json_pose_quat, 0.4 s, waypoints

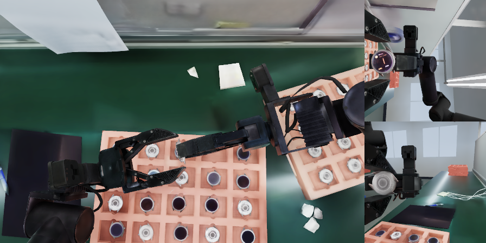R 242 -11 296, -20 95 -23, 5 -22 -97, 41. L 241 2 292, 21 -95 22, -98 -22 0, 63. Camera 179 5 785, 24 -2 -97, -2 -100 2
{"right": {"position": [0.242, -0.011, 0.296], "rotation": [0.618, -0.779, -0.082, 0.064], "gripper": 0.041}, "left": {"position": [0.241, 0.002, 0.292], "rotation": [0.488, 0.485, -0.391, 0.611], "gripper": 0.063}}

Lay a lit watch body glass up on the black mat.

{"right": {"rotation": [0.619, -0.779, -0.082, 0.064], "gripper": 0.030}, "left": {"position": [0.240, -0.001, 0.293], "rotation": [0.490, 0.484, -0.393, 0.609], "gripper": 0.032}}
